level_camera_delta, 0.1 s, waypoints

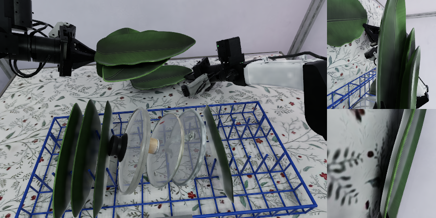R 72 467 600, -73 47 49, -37 -88 30, 2. L -178 280 454, 85 39 35, 40 -92 4, 2. Camera 486, -3 73 69, 100 3 0

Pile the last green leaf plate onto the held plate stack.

R497481501505499502498 L500501500499500500498
